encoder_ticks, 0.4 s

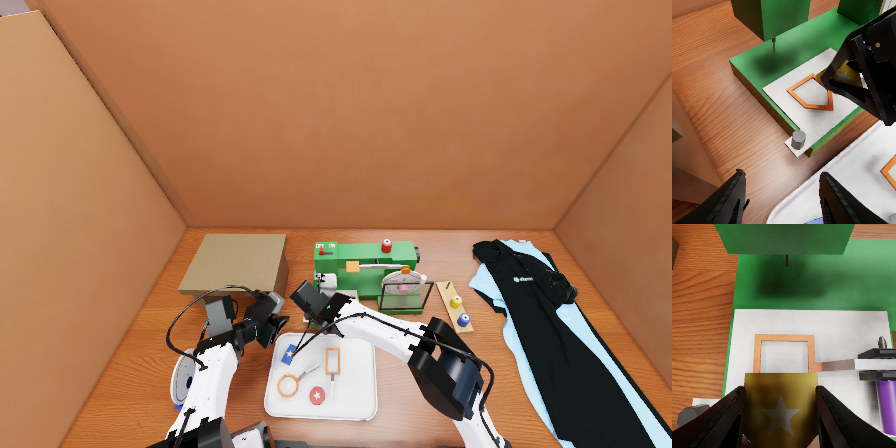R joints 55 123 95 -35 28 44, 361 118 111, 63 6 -77, 7 -100 -2, 39. L joints 22 70 35 -20 45 45, 301 244 150, 65 -50 -57, -61 -79 0, 42. Camera -41 52 863, 70 5 -71, 3 -100 -3
2677,3443,3126,1655,2366,2548,39,2297,2842,2450,1818,2556,2557,42

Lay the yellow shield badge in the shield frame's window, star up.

2668,3504,3139,1690,2394,2552,29,2297,2842,2450,1818,2556,2557,42
